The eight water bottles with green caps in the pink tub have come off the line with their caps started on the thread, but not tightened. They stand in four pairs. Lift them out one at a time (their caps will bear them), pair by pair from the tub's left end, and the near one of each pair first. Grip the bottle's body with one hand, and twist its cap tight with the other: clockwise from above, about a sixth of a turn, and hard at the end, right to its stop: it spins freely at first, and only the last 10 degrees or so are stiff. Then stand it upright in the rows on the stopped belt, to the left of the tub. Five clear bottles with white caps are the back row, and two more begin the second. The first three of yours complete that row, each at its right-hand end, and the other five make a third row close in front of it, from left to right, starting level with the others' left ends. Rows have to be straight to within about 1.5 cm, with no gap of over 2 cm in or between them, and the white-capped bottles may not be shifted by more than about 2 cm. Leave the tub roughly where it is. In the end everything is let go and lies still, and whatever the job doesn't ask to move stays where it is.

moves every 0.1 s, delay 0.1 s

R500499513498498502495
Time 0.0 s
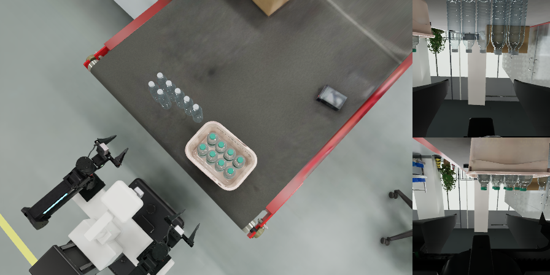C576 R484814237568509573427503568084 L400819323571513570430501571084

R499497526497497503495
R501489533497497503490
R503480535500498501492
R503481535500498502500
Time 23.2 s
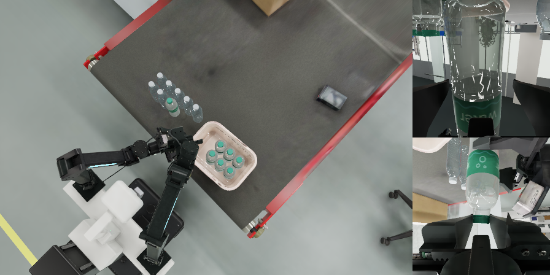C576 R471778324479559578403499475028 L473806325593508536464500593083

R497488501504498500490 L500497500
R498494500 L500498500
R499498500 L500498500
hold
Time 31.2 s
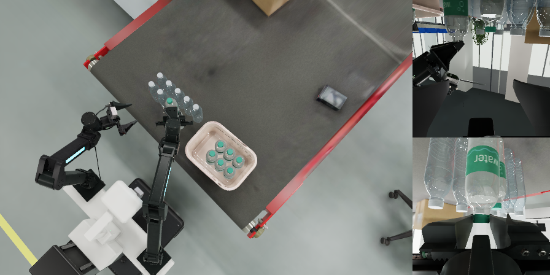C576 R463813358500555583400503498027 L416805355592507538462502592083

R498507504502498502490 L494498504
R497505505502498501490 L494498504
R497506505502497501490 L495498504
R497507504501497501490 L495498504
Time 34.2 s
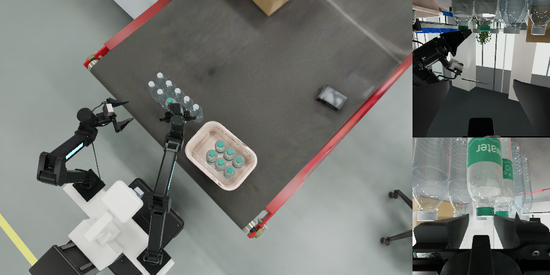C576 R465818367496549587400502494043 L412804358593506535465501593083

R503521493493501500500
R503520494494501500500
R501515495495501501500
R501505492495501501500
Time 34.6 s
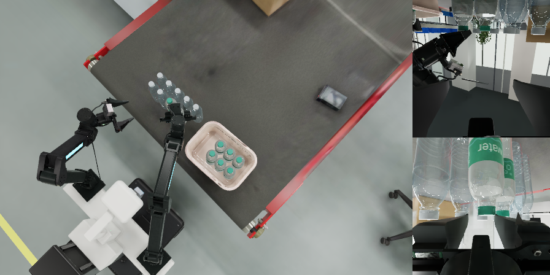C576 R465818366496550587400502494044 L412804358593506535465501593083

R501495489495501501500
R508485477497503500500
R515475469500506500500
R522472469504508499500
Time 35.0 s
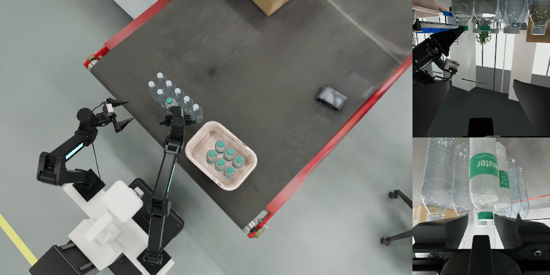C576 R466819359497558582400501496044 L412804358593506535465501593083

R523478472506509499500
R520490473504509500500
R520493473504509500500
R521489473505509500500
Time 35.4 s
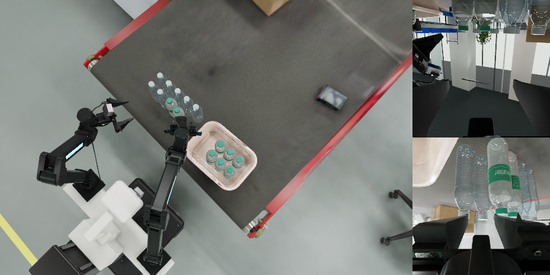C576 R475816346508557582400502508044 L412804358593506535465501593083

R522487474506509500500
R522487473505509500500
R521489473505509499500
R520489473505508499500
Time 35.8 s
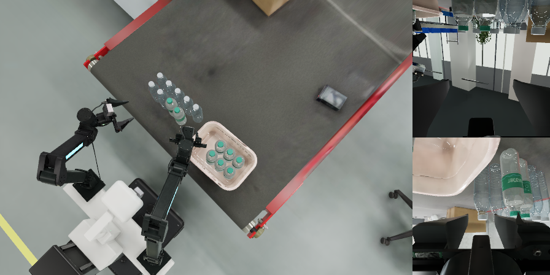C576 R483816334516557581402502519044 L412804358593506535465501593083

R521489473505508499500
R521489472505509499500
R521489473505509499500
R521489473505509500500
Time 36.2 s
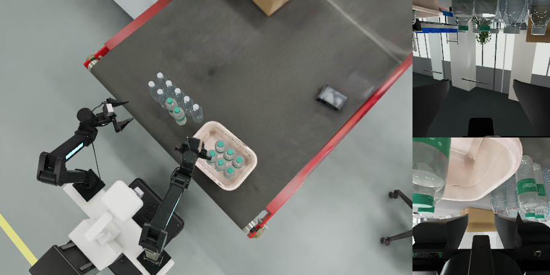C576 R491816321526556579405502530044 L412804358593506535465501593083

R520489475504508500500
R517489479504507499500
R513490484504505499500
R511490487504504499500
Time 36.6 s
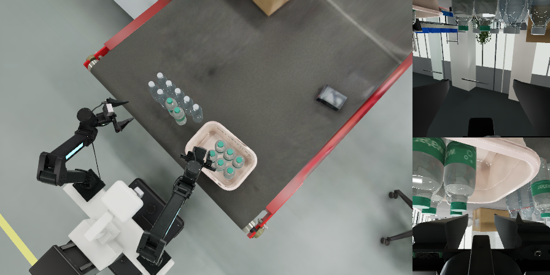C576 R498816311533556576408502539044 L412804358593506535465501593083

R509490490504504499500
R507489493504503499500
R506490495504502499500
R506490496504502499500
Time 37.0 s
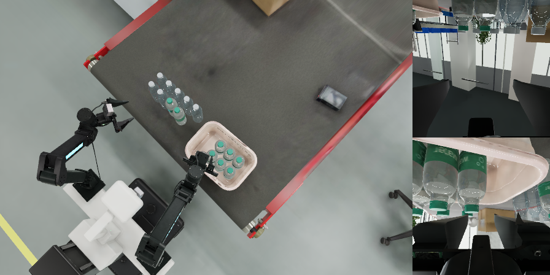C576 R501816306537556575410502543044 L412804358593506535465501593083

R505490497504502499500
R504490497504502499500
R505490496504502498500
R504490498504502498500
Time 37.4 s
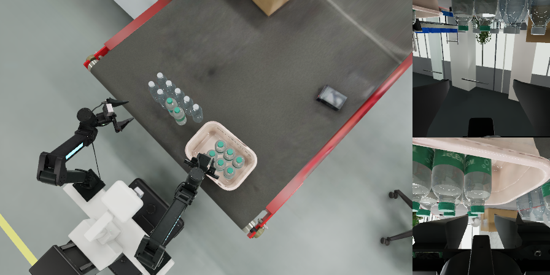C576 R502816304538556574411501545044 L412804358593506535465501593083

R503489501504501499500
R501489503504500499500
R501489503504500499500
R501489503504500499500
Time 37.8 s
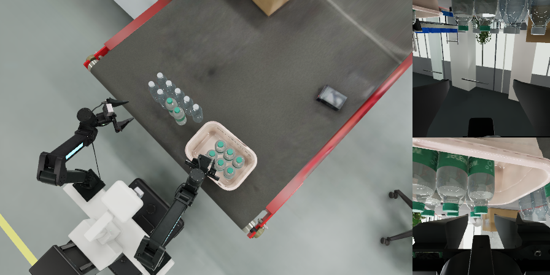C576 R503816303540555573412502547044 L412804358593506535465501593083

R501489503504500499500
R500491503503500499500
R500495502
R500497501
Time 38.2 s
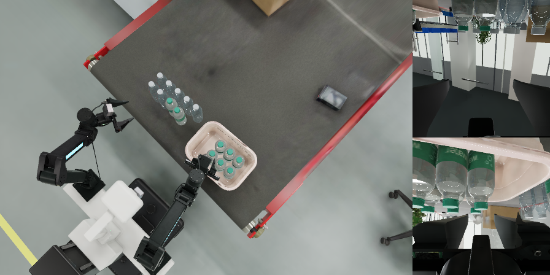C576 R503814303540553574412501547044 L412804358593506535465501593083

R500498501
R500498501
hold
hold
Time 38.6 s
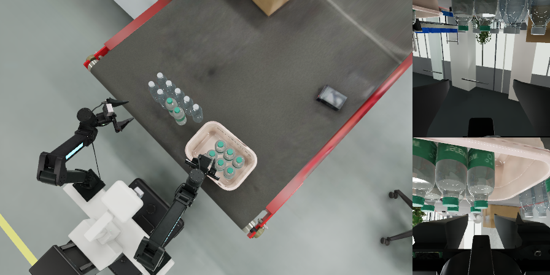C576 R504814303541553575412501547044 L412804358593506535465501593083

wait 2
R504505508
R507510515
R507516515
R506517512
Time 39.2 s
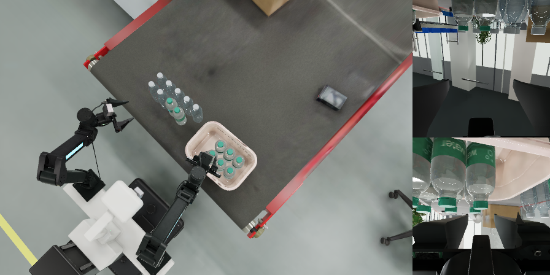C576 R505816307540552575412501547044 L412804358593506535465501593083

R504513508
R503509505
R501506503
R501505502
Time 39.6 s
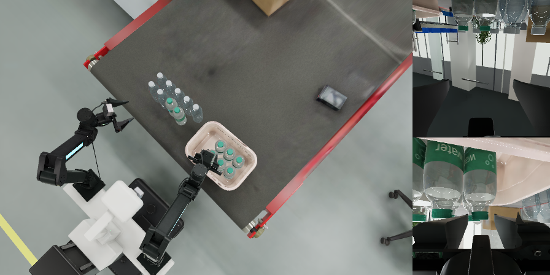C576 R507820310540552575412501547044 L412804358593506535465501593083

R500504501500500500460
R500503500500500500460
R500503500500500500470
R500504500499500500474
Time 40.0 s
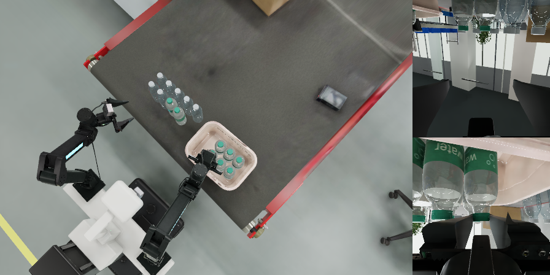C576 R507820310541552575412501547027 L412804358593506535465501593083

R500504500499500500474
R499503500500499500474
R498494500 L506500495
R498484499 L512500491
R494472502499498500490 L518500487
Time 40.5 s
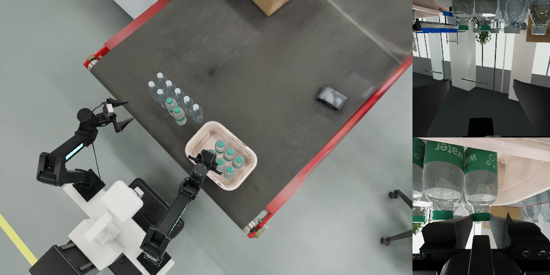C576 R507820310540553575412501547027 L413804357593506535465500594083

R492459506501496499490 L522501485
R492452509503495498490 L521501486
R492444513506494497490 L521501486
R491442514506494496490 L522501485
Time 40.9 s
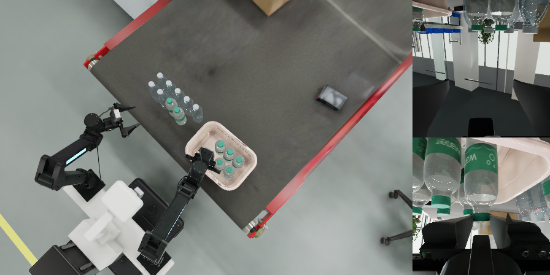C576 R503813310535559573410500543027 L422804351594506534466499594083

R490441513506494496490 L523502484
R493455509506495497490 L513502491
R492457508506495497490 L513501492
R491452509505494497490 L519500488
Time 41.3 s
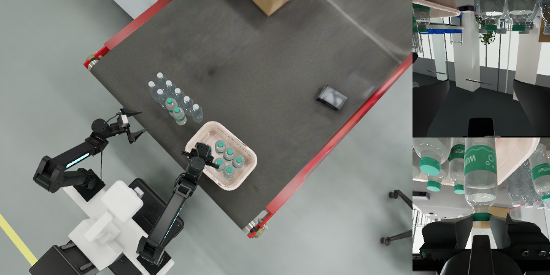C576 R500801313531557576408500538027 L429804346594506534466499594083

R490443512506494497490 L523500483
R493454510507495497490 L514501490
R491458510506494497490 L514501492
R488457510503492498490 L519501488
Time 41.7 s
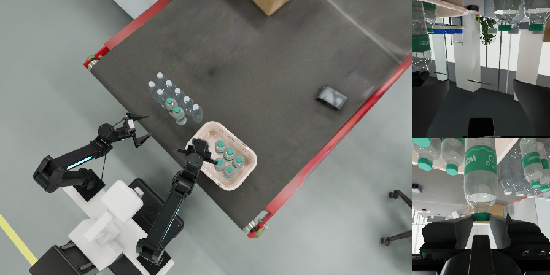C576 R496789316526557578405500532027 L437804340594507534466499594083

R485448512505491497490 L524500483
R489458509507493497490 L514498491
R486470511506489498490 L516498491
R484476514504485498490 L524498485
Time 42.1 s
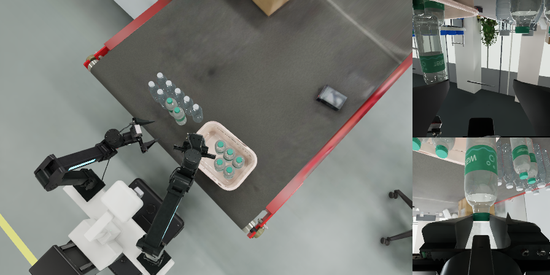C576 R492779319519557580403500523027 L444805335594507534466499594083

R484475513504486498490 L523498485
R481477513505484498490 L522498486
R479481514506482498490 L526498484
R482484512506485498490 L523498485
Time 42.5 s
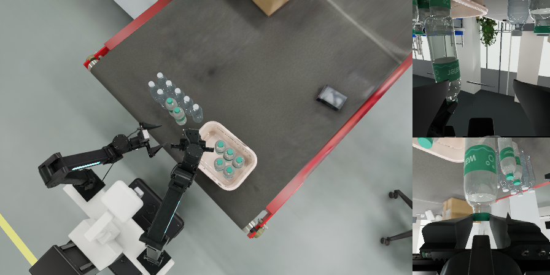C576 R487778323505559581400499507027 L454805328594508535465499594083

R479485509505485498490 L523498489
R478482508506485498490 L523498493
R478481507507485498490 L522499493
R482482505507488499490 L515499496
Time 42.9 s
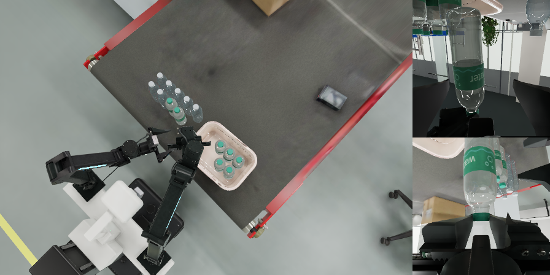C576 R480779325492559580400499491027 L464805323594508534466499594083

R484483501506491499490 L512498501
R485482499506492498490 L511498503
R485481498506492498490 L509499504
R485480498507493499490 L507500503
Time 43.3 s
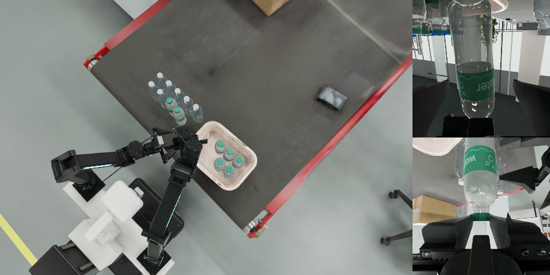C576 R476779325485560579402498482027 L468805323593507535465498594083

R486481498507493500490 L506500502
R487480499507494499490 L506501502
R487480500507494499490 L507501502
R487480499507494499490 L507501503
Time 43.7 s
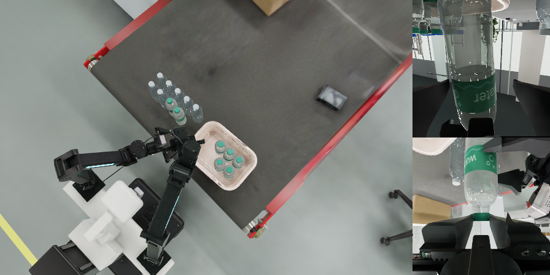C576 R473779324481560578403498478027 L471805324593507535465498594083

R490481499507495499490 L504500502
R493481500507496499490
R495480502507496499490
R495480502507497499490
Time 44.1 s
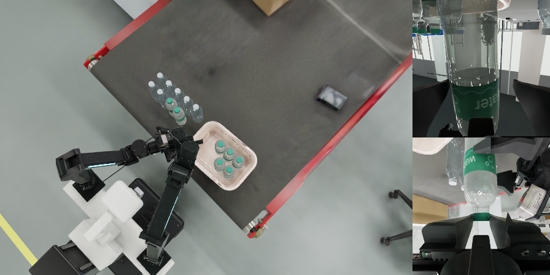C576 R471779324479560578403498476027 L472805325593507535465498594083

R495480502507497499490
R495481502507497499490
R496483501506497500490
R497488501504498500490
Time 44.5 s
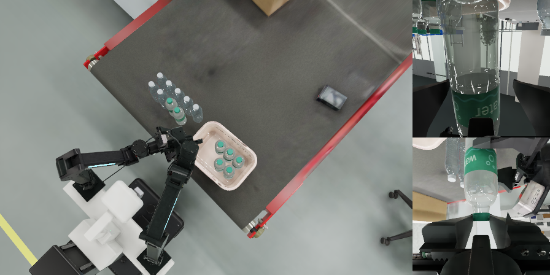C576 R470777324478557579403499474027 L472805325593507535465499594083

R499494500
hold
hold
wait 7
L500500500500500500460
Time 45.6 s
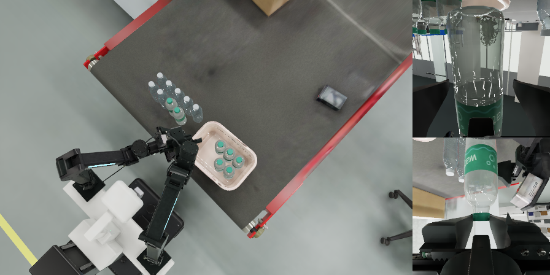C576 R470775324477555580404500473027 L472805325593507536464499593083

L500500500500500500460
L500500500500500500460
L500500501500499500460
L500500501500499500460
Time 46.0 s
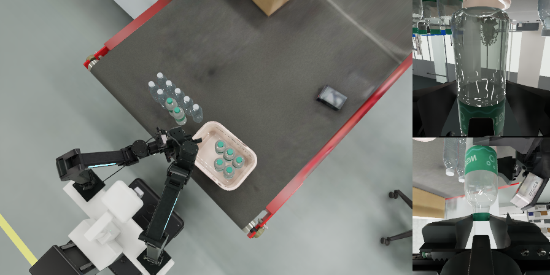C576 R470775324477555580404500473027 L472805324593507535465499594058

L499500501500499500460
R500500500500504500490 L499500501500497500490
R501500500500509500490 L499500502500495500490
R501500501500515500490 L499500502500492500490
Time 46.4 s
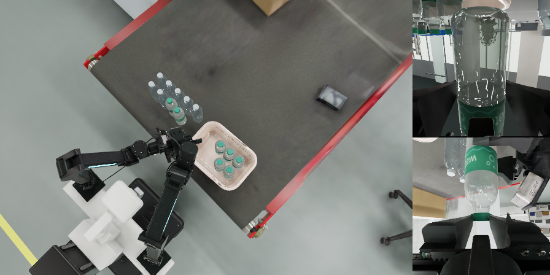C576 R470774324480555581403500476027 L473805324593507537463499593058

R502500502500518500490 L498501503500490500490
R502500502501519500490 L498501504500489500490
R503501502501520501490 L499501504500490500490
R503500502501521501490 L499501504500489501490
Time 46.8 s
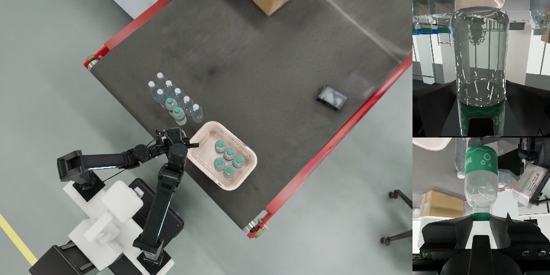C576 R470774324495555583400501493027 L472805324589507545455499589058

R503501501500521501490 L498501504500489501490
R504501501500521500490 L498502503500489501490
R504502500500522500490 L498503502500490501490
R504502499500522500490 L498503502500489502490
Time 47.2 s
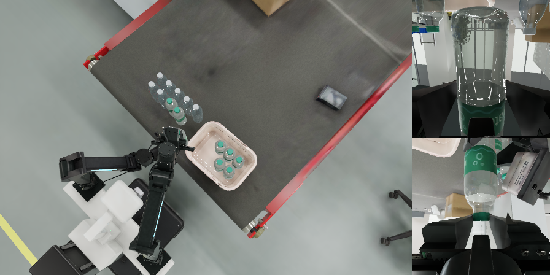C576 R470774324517555582402501520027 L472804325582506557443500582058

R505502499500522500490 L498503502501489502490
R505502499500522501490 L498503502501490502490
R505502500501522501490 L498503503501490502490
R505501500502518501490 L498502502501492502490
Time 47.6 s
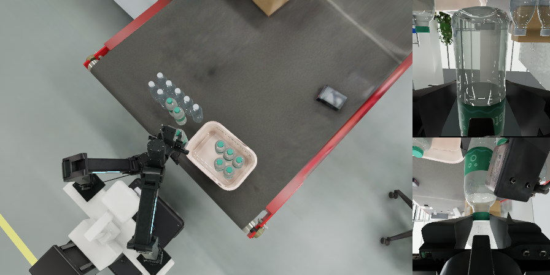C576 R469774324533556576408503538028 L472804325576506565435500576058

R505501499502515501490 L498502501501494502490
R505501499501510500490 L499502500501497502490
R505501499501507499490
R505500499501505499490
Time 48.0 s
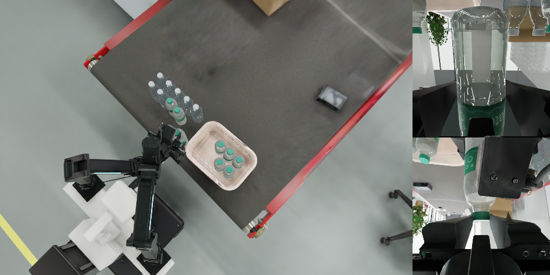C576 R469774324542556571414501550027 L472805326571507570430500571058

R505500500501505499490
R505501500501505499490
R504500500500504499490
R504499500500503499490
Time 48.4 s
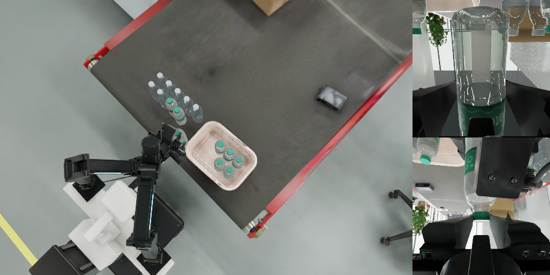C576 R470775324544556571415501552027 L472805326571507570429499571058

R504500500
R503499499
R503499499
R503499500
